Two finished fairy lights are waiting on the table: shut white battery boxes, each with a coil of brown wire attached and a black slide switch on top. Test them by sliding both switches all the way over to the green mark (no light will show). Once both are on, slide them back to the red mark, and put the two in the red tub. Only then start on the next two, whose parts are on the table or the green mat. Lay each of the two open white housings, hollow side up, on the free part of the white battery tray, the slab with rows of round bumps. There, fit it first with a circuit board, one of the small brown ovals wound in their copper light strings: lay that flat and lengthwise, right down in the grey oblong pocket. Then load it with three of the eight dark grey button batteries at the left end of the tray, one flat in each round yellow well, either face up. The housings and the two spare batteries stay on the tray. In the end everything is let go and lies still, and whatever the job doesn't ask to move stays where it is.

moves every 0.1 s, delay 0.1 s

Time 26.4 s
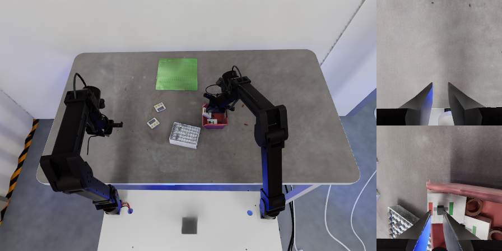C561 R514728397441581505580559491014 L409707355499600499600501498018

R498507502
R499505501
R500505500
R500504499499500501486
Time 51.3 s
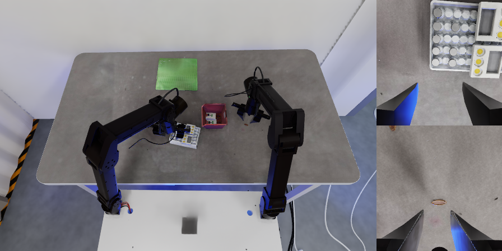C561 R560734386501600499589499455031 L470723362501600507599500483051

L431480489497496500500
L431480489498496500500
L431480488498496500500
L431480488498496500500
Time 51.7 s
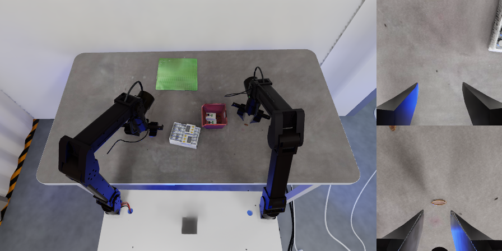C561 R560734386501600499589499455031 L443716359500600504600500491051

L432480487497497501500
L440483488497498501500
L448484490498498500500
L463488492
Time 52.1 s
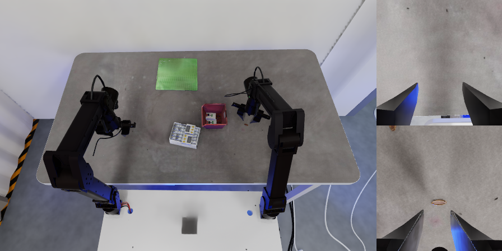C561 R560734386501600499589499455031 L418710356499600500600501498051

L475490494
L489493496
L496495498
L500497499
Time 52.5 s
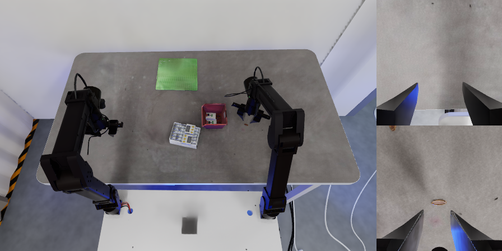C561 R560734386501600499589499455031 L409708355499600499600501498051

L500497499
L500497499
L501497499
L501498499
hold
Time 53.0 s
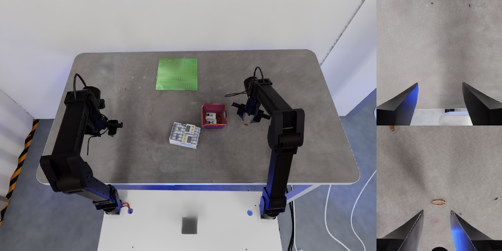C561 R560734386501600499589499455031 L409707355499600500600501498051

hold
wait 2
R501503500500499500500
R501506500
R502507501500498500500
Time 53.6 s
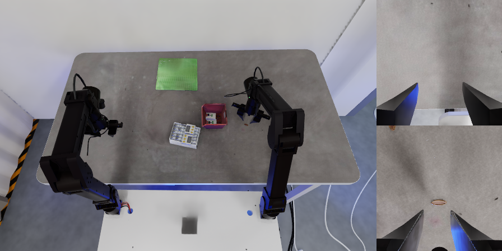C561 R560735386501600499589499455031 L409707355500600500600500498051

R502507501
R502509501499498500500
R501510501
R501510501
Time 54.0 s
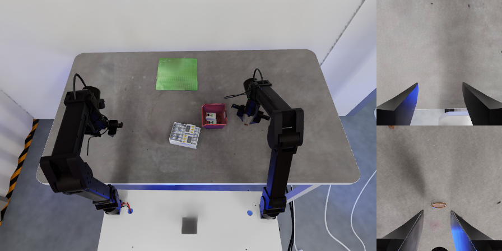C561 R560737386501600499590499457031 L409707355500600500600500498051

R501509501
R501508500
R501507500
R501507500
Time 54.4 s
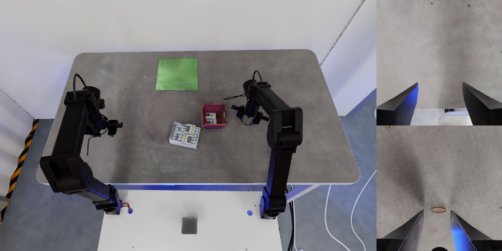C561 R560739386501600498590499457031 L409707355500600500600500498051

R501507500
R501507500
R501506501
R501506501
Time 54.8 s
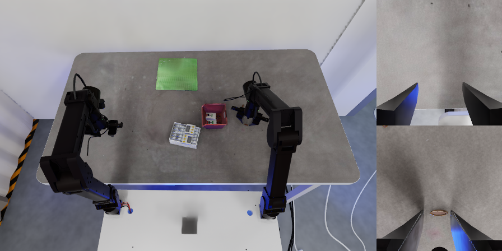C561 R560741386501600499590499457031 L409707355500600500600500498051

R501506500
R501506500
R501505500500499500484
R501504500500499500484
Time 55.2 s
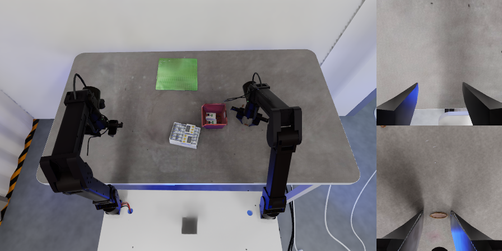C561 R560742387500600499590499457028 L409707355500600500600500498051

R500500500500500500490
R500500500500500500495
R501501500500500500495
R501501500500500500495
R500495500500500500505
R499490500
R491475498500489500500
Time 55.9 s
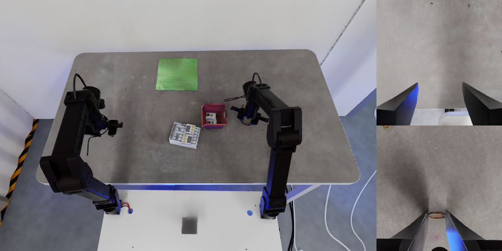C561 R560741387500600499590500457020 L409707355500600500600500498051

R481462497500479500500
R464454494500464500500
R453454490499454499500
R440472486499449499500
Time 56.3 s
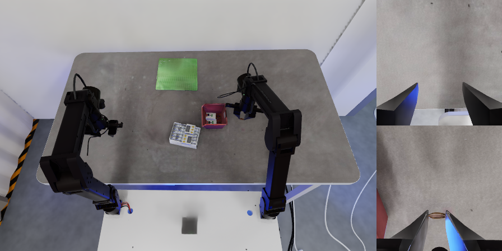C561 R551727387500600501599500486020 L409707355500600500600500498051

R434489484499448499500
R431500485498449499500
R430502487499449499500
R430503487499449499500
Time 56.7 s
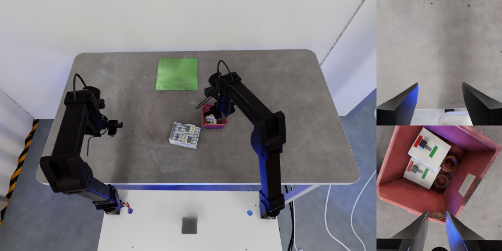C561 R525722382500600500588500548020 L409707355500600500600500498051

R431504486499449499500
R440508487499455499500
R449511488499460498500
R465513493499472498500
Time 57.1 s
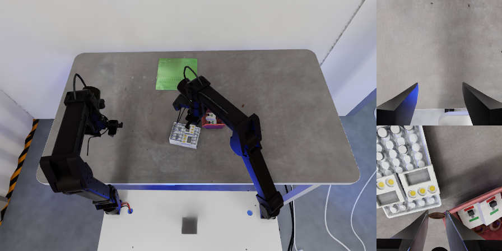C561 R499723379500600501545499589020 L409707355500600500600500498051

R478513495498481499500
R490508497498491500500
R497504499499497500500
R499502499
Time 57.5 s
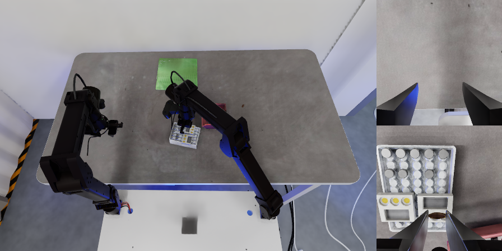C561 R492726378502600501525499597020 L409707355500600500600500498051

hold
hold
R500502499
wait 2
R500510499
R500518498499499500500
R499517499
R497511502
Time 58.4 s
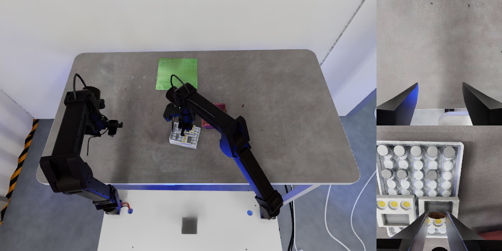C561 R492732376503600498524501597020 L409707355500600500600500498051

R497505502
R498505501
R499501501500500501514
R499500501
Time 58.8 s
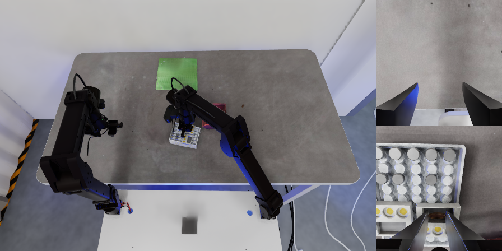C561 R492734377502600499524500597022 L409707355500600500600500498051

hold
R499500500500500501495
R499500500500500501495
hold
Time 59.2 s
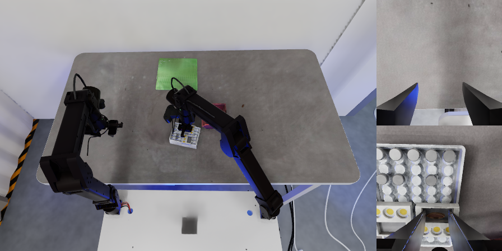C561 R492734377502600499524500597025 L409707355500600500600500498051

hold
hold
hold
R499495499
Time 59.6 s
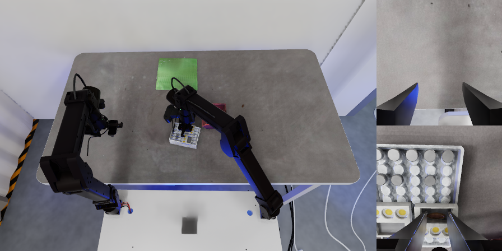C561 R492734377502600499524500597023 L409707355500600500600500498051

R499491499
R504482502500501500508
R511477505501501499508
R531474516501505500505
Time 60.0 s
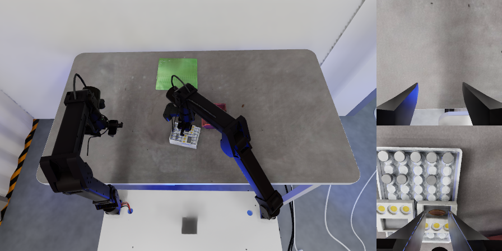C561 R491730377500600499524501597028 L409707355500600500600500498051

R548473526502508501500
R562480536503510502500
R565491536503510501500
R563498535502509502500
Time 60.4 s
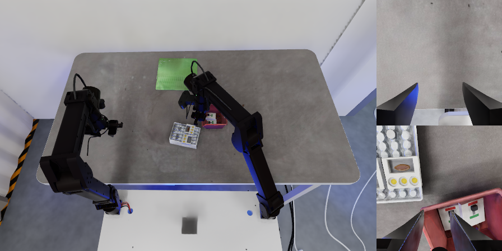C561 R510723386498600500535501594030 L409707355500600500600500498051

R561498536503509503500
R561497536503509503500
R562498536503509503500
R560506535502508503500
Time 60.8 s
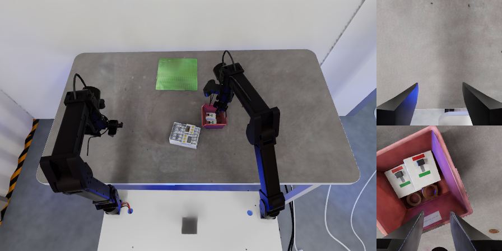C561 R534723399494600503547500588030 L409707355500600500600500498051

R558516532501508502500
R548525526501507502500
R539528522501507502500
R525522517502504502500
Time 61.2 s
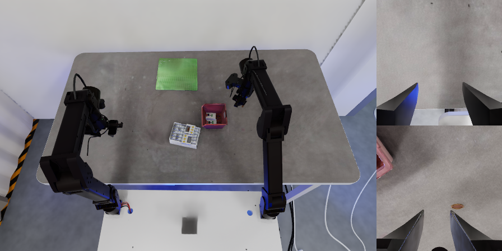C561 R555730409491599505557501582030 L409707355500600500600500498051

R517516512501502501500
R508506507
R503502503
R501499502
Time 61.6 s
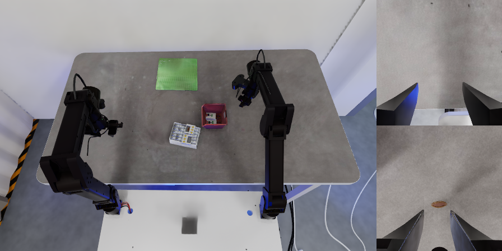C561 R561735412489599506559502581030 L409707355500600500600500498051

R501499502
hold
hold
hold
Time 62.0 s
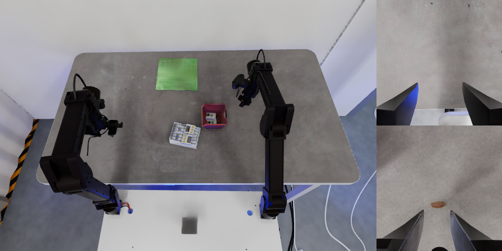C561 R561735413489599506559501581030 L409707355500600500600500498051

hold
hold
R501503500500498499500
R500506501500496499500
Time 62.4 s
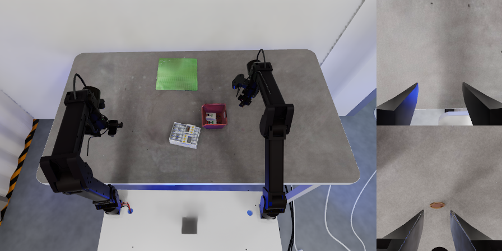C561 R561735413489599507559501581030 L409707355500600500600500498051

R500506501500496499500
R499507501500495500500
R499507502501494500500
R498507502501495500500
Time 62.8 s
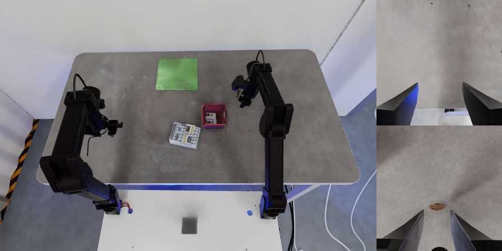C561 R561737413489599506554501584030 L409707355500600500600500498051

R498507501
R498508500
R498507500
R498505500
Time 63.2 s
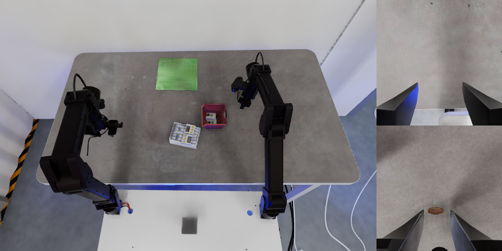C561 R561740414489599506552500585030 L409707355500600500600500498051

R498505500
R498505500
R498505500
R498505499
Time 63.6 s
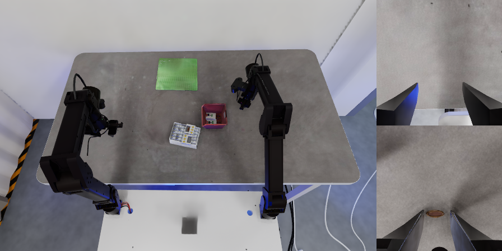C561 R561741414489599506552500586030 L409707355500600500600500498051

R498505499
R500500500
hold
hold
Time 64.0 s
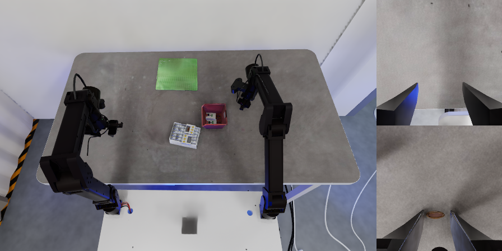C561 R561742414489599506552500586030 L409707355500600500600500498051

hold
R500500500500500500484
R500500500500500500484
R500500500500500500491
R500500500500500500495
